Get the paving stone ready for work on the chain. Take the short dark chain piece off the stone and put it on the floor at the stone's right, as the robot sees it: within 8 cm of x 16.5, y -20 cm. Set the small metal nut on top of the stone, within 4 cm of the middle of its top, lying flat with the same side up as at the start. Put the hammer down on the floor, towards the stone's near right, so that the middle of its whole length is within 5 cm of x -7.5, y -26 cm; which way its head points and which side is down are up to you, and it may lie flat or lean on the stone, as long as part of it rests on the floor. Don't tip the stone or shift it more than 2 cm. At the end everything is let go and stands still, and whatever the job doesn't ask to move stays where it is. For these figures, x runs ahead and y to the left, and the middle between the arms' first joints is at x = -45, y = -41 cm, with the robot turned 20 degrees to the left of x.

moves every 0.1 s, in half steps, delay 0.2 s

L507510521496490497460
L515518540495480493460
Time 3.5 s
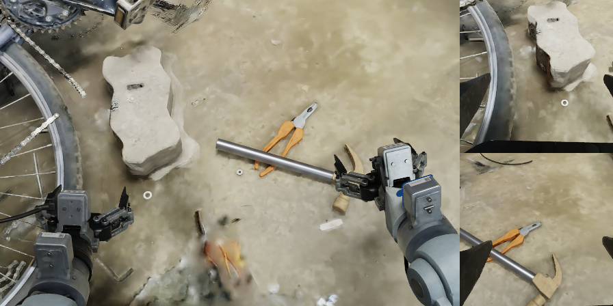C570 R556744343482557580597495526102e606687202 L445746328502558581600503496101e436689180

L528522558493474489460
L527528564491470489461e558550581
L522516545495480491473e512528558
L519516541495482493485
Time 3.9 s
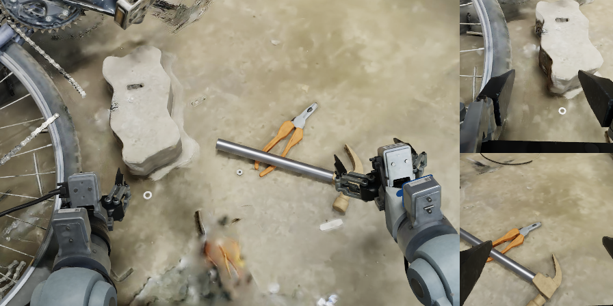C570 R556744343482557580597495526102e606687202 L448750337490563577599497515049e447696188

L516524549491472491500
L526528562492466487500
L520528561491466489500e555522596
L512530558489466488500e522516602
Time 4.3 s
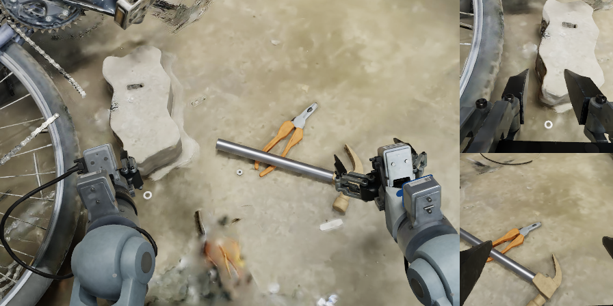C570 R556744343482557580597495526102e606687202 L452754347480567571594492534034e456702204

L514526560489468490500
L518526563491468489500
L514528562491468489500e482496617
L508530560489468490500e477488622
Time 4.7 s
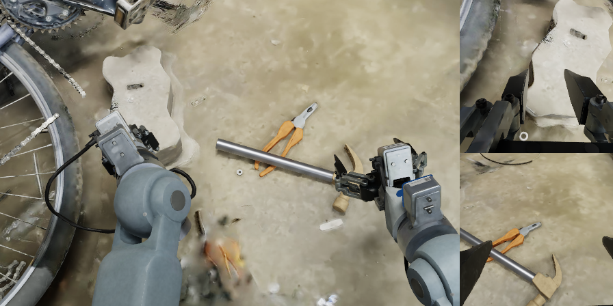C570 R556744343482557580597495526102e606687202 L454760358470575559581487558034e463704224

L504528561489468492500
L503528563489468490500
L505530563489468490500e482456631
L499518540494482497500e474468585
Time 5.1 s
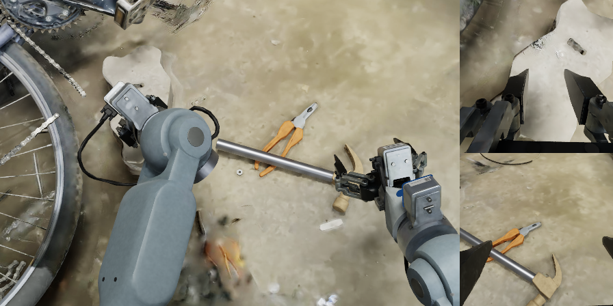C570 R556744343482557580597495526102e606687202 L456766370464582545563485577034e460701247

L491514535494486501500
L494522531492482497500
L499516536495482495500
L492514527496486497500
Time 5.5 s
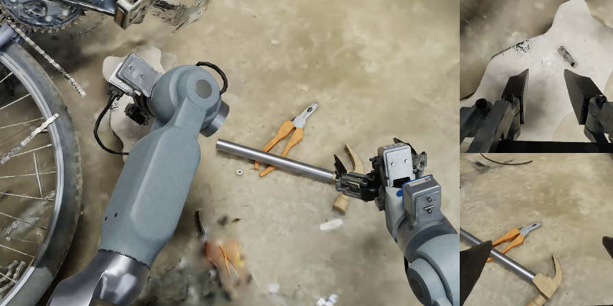C570 R556744343482557580597495526102e606687202 L457770378462585536550486586034e458694264

L493514521496490499500
L493510519496494499500
L494506517498496502500
L494506513498494500500
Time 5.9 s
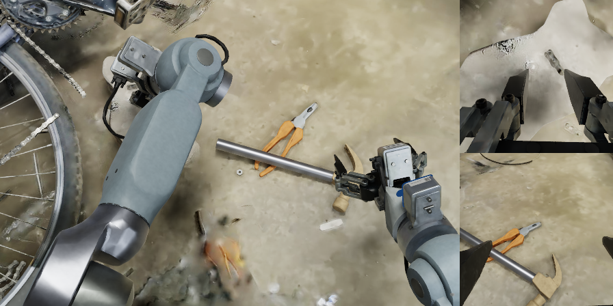C570 R556744343482557580597495526102e606687202 L456772383461587531542487590034e458686276

L494506513498494500500
L494506515498494500500
L492504513
L489500509
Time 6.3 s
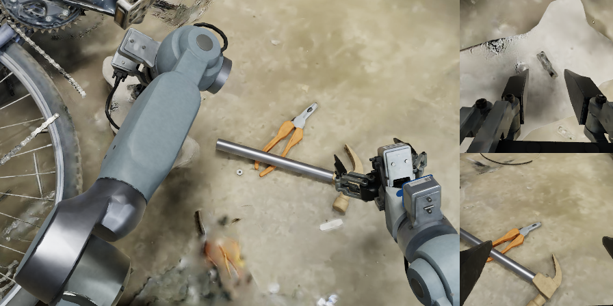C570 R556744343482557580597495526102e606687202 L457774385462588528537487592034e457681282

L494500501e497490510
hold
L494498501
L496498501
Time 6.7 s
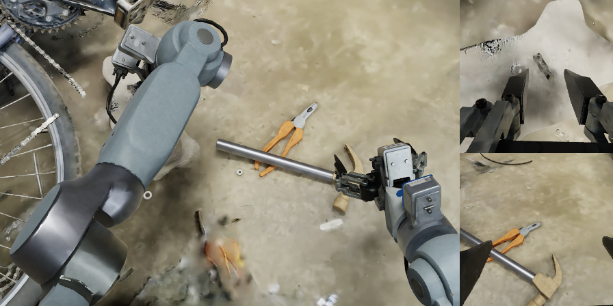C570 R556744343482557580597495526102e606687202 L456774386461588527538488592034e456678285

hold
hold
hold
hold
hold
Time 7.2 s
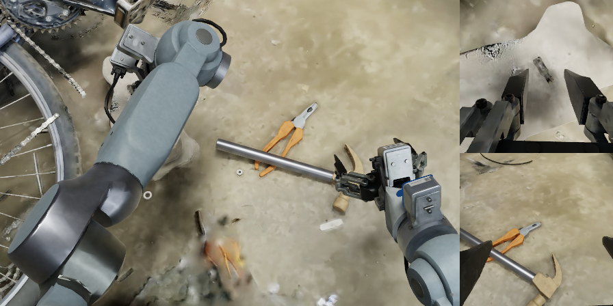C570 R556744343482557580597495526102e606687202 L456774386461588527538488592034e456678286

L498516502
L493530505
L490522501e500472526
L483508504499500506500
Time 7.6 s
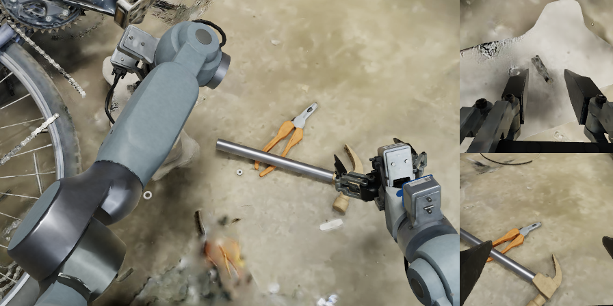C570 R556744343482557580597495526102e606687202 L457777386463589527537487592034e456676287

L486510502
L488508502499500504483
L488510502501502504483
L489508505502502502469
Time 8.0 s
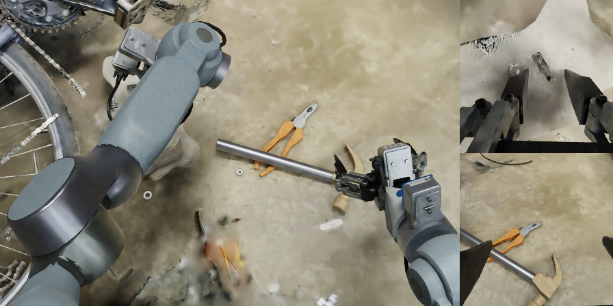C570 R556744343482557580597495526102e606687202 L456778386461589526536489593032e456672291

L488508496500500502477
L500500500500500500500
L500500500500500500511
L495508503500500500511
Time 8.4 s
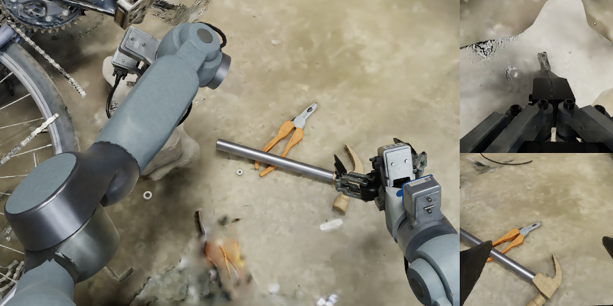C570 R556744343482557580597495526102e606687202 L456777387461588527537488592000e455671291

L500504500500500500509
L499504496
L499504496
L499504494
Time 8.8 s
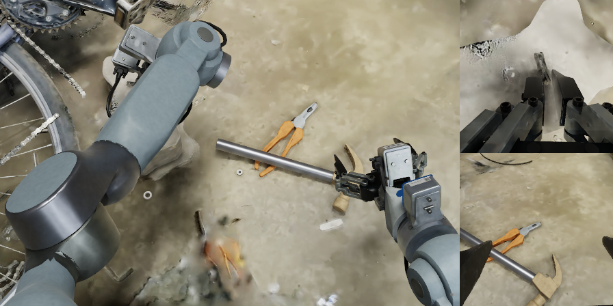C570 R556744343482557580597495526102e606687202 L456777388461588528537487592010e456671292

L499504494
L499504496
L499504496
L499504496
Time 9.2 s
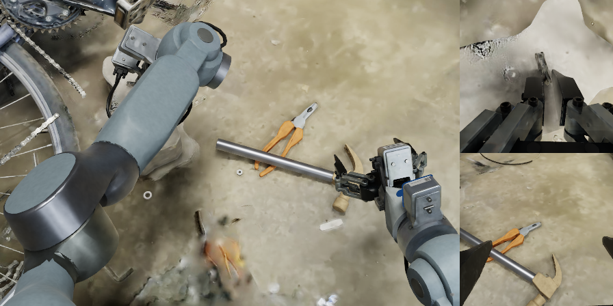C570 R556744343482557580597495526102e606687202 L456777388461588528537487592010e455671291

L498498498498510500522
L498492498498520500522
L495490495500524502515
L502486500502526500500
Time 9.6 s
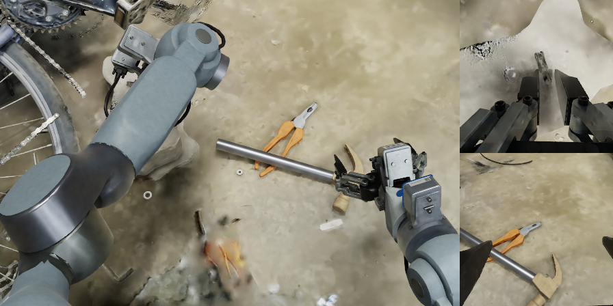C570 R556744343482557580597495526102e606687202 L455777387463588529543489590028e451672290

L510490501502516500500
L507492505
L511494506
L507494505
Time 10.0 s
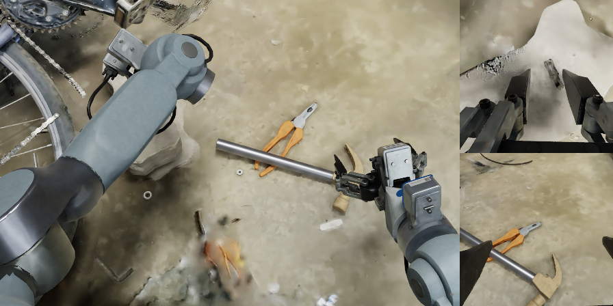C570 R556744343482557580597495526102e606687202 L454776386465588533552489585031e443673288

L505494505
L505496507
L503496505
L501496504
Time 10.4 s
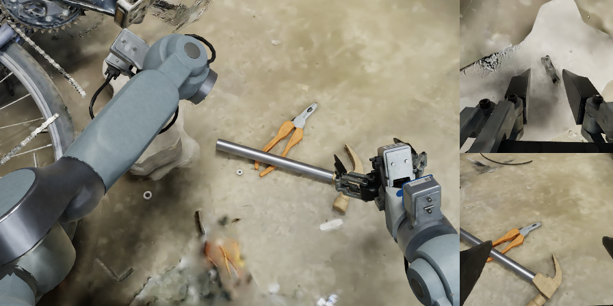C570 R556744343482557580597495526102e606687202 L454776386465588533552489585031e443673288

L502498502
L500498502
hold
hold
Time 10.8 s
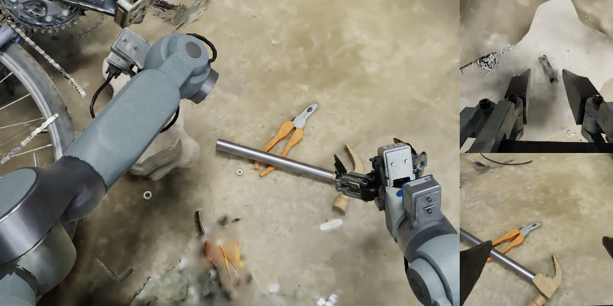C570 R556744343482557580597495526102e606687202 L455775387465588533552489584031e444673288

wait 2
L498506502498502500500
L497512506496506499500
L495512505494504499500
L495510503496502499500
L497508504
L498508502
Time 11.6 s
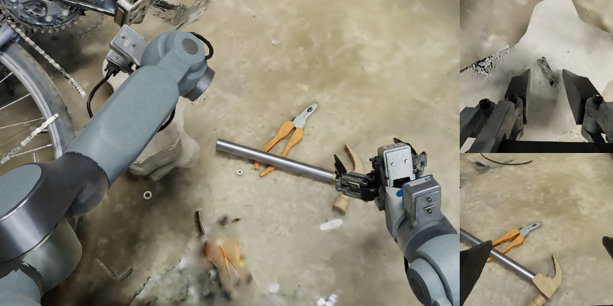C570 R556744343482557580597495526102e606687202 L454777388467589532555491583031e445672289

L500506502
L500500500
hold
hold
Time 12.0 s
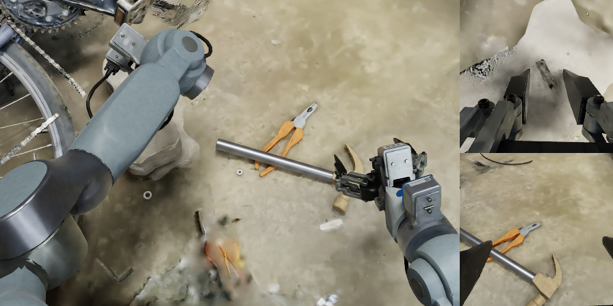C570 R556744343482557580597495526102e606687202 L454778388466589532555491583032e446672289

hold
hold
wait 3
L500502500500500500486
L500502500500500500486
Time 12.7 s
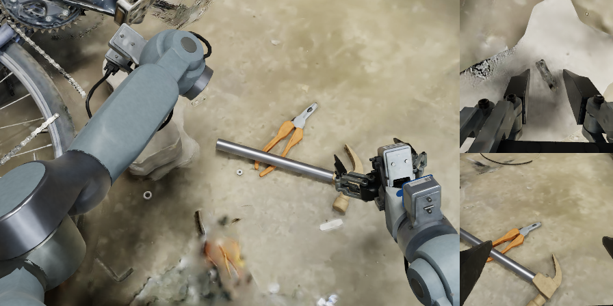C570 R556744343482557580597495526102e606687202 L454778388467589532555491583032e446672289

L500502500500500500473
L502500500500500500480
L502500500500500500489
L502500500500500500492
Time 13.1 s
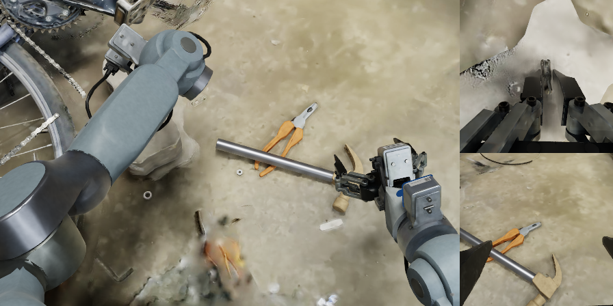C570 R556744343482557580597495526102e606687202 L454778388467589532555491583010e446672289

L502500500500500500492
L500500500500500500492
L501478492
L504456484
L507466493
L512486502
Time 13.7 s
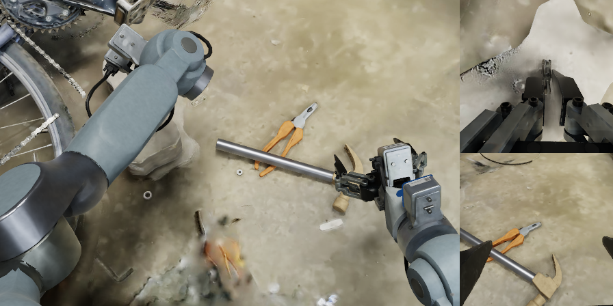C570 R556744343482557580597495526102e606687202 L453776386466589531554492583010e444672289

L504498501
hold
hold
hold
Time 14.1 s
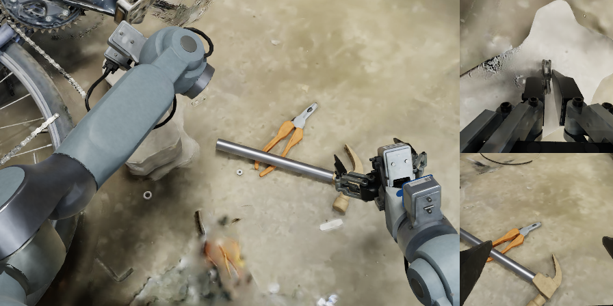C570 R556744343482557580597495526102e606687202 L455773386467589532555491583010e440672288

hold
L521498497502512502492
L544496492503524505492
L560496486503536505492
L564496489503540505492
L558496490503538505492
L560496488503538505492
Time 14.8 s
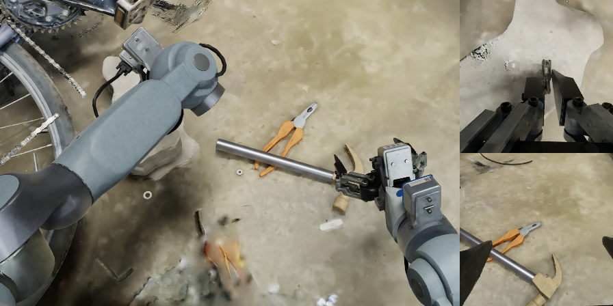C570 R556744343482557580597495526102e606687202 L463771385471587541572491569010e436673285

L556496488505538507492
L554498487505538507492
L554502487503540505492
L552504489503540505492
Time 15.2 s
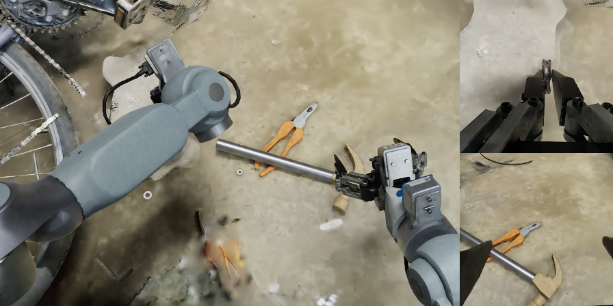C570 R556744343482557580597495526102e606687202 L474770383480584551588492547010e432673284

L548508490503538506492
L551510493503538506492
L547520494503536506492
L541526496505536507492e503506496
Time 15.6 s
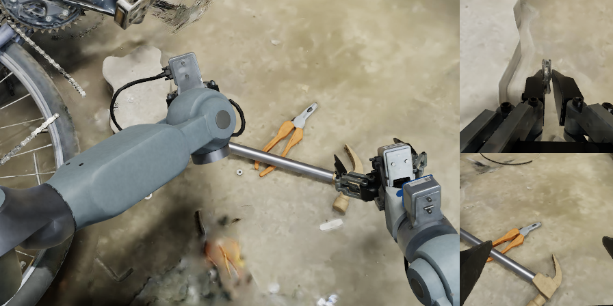C570 R556744343482557580597495526102e606687202 L485772381492582557598495521010e430672283

L535538497505538507492e507508495
L533550494501538504492
L522562499501534506492
L513562506503528506492
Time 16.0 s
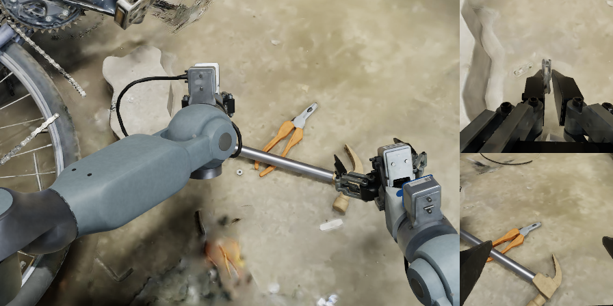C570 R556744343482557580597495526102e606687202 L493778381506580560600498493010e431673283

L503544505501518506492
L495538503499506504492
L499536506
L502536502
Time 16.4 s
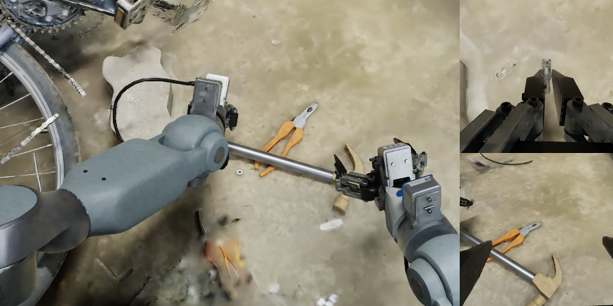C570 R556744343482557580597495526102e606687202 L495787383512579560598501480010e436674284

L498530502e525518491
L496524501e521516491
L500520502
L500512502
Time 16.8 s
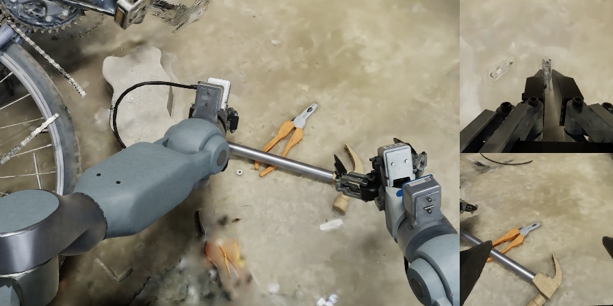C570 R556744343482557580597495526102e606687202 L496793383512579560598501479010e441677284

L500510502
L500512502
L502516502
L502514502
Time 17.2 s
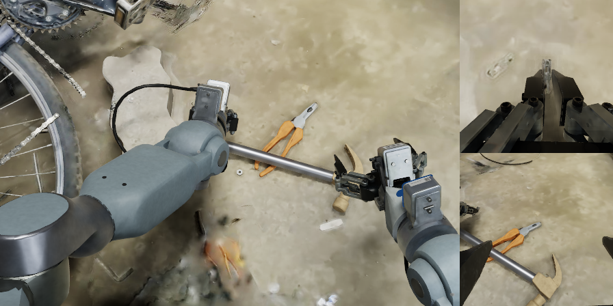C570 R556744343482557580597495526102e606687202 L496796383512579560598501480010e444678283

L500508500500500500520
L500502500500500500520
L500502500500500500516
L500502498500500500505
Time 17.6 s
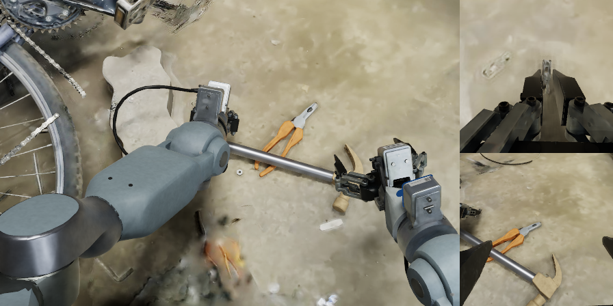C570 R556744343482557580597495526102e606687202 L496797384512579560598500480024e446679283

hold
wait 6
L501478494
L504456488
L512430471498498500500
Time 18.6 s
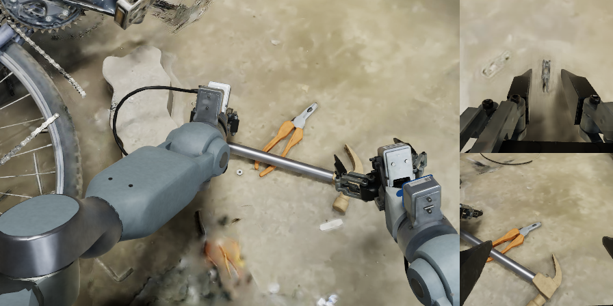C570 R556744343482557580597495526102e606687202 L496797383511579560598501480028e443678283

L523414453494496499500
L535434438494496497500
L537458436494496497500e468512471
L530476429492496497500e478520467
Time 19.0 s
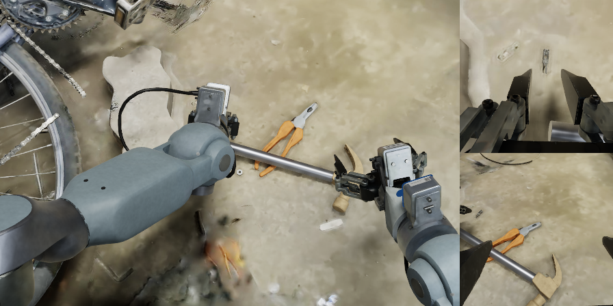C570 R556744343482557580597495526102e606687202 L496784374508581558599502484028e432676281

L524490429492494497500
L522500430494494499500
L524506427494494499500
L520522444494494499500
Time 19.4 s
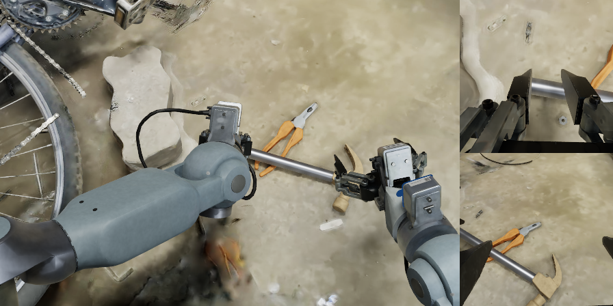C570 R556744343482557580597495526102e606687202 L501782360505584554599502488028e429679276

L513536463494494499500
L507538477496496499500
L502534482496496499500
L500526486
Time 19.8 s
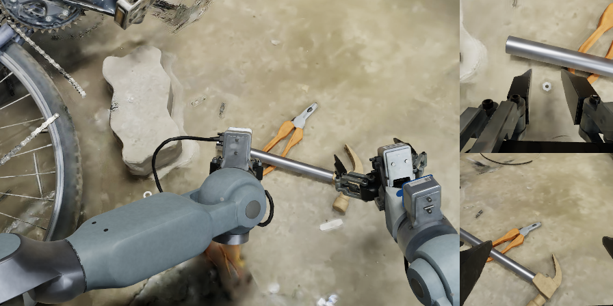C570 R556744343482557580597495526102e606687202 L504787351504586551600500492028e430682273

L501520494
L500518500e514512490
L500518502e513512492
L500518500
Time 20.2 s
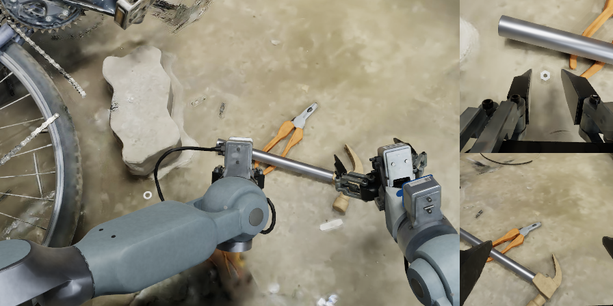C570 R556744343482557580597495526102e606687202 L505791349504586550600501492028e432684271

L497514504
L498514502500498502500
L500512502
L502508500
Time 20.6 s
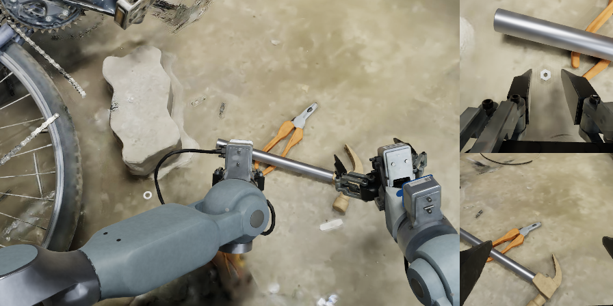C570 R556744343482557580597495526102e606687202 L505795349503587550600501493028e434686270

L498504502
hold
hold
hold
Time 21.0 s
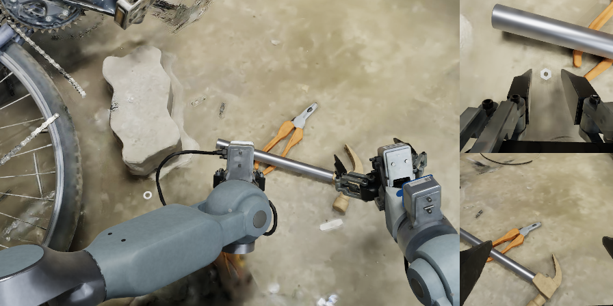C570 R556744343482557580597495526102e606687202 L505796349502587550600501493028e436686270

L500512500
L500524498
L497524495
L496516497
L498506502500500500472
L500502500500500500472
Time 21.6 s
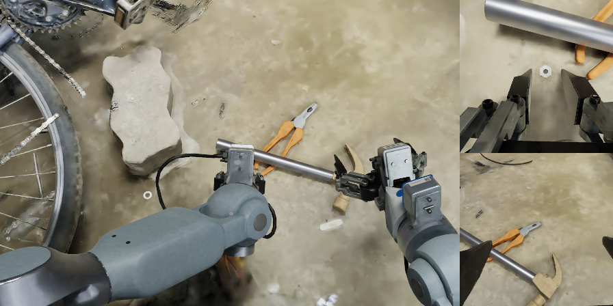C570 R556744343482557580597495526102e606687202 L505799349502587550600501493028e437687270

L498500500500500500482
L498500500500500500492
L498500500500500500492
L498500500500500500492
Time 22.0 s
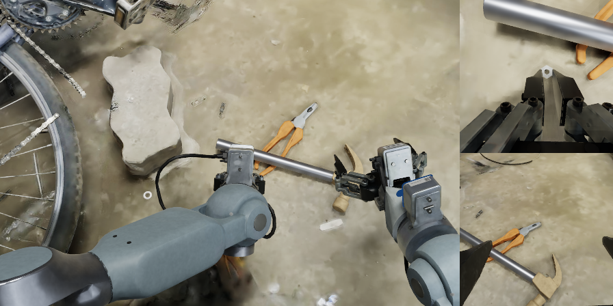C570 R556744343482557580597495526102e606687202 L505799349503587550600501493010e436687270

L498480500
L496458499
L500442502
L503434505
L506458503
L505482505
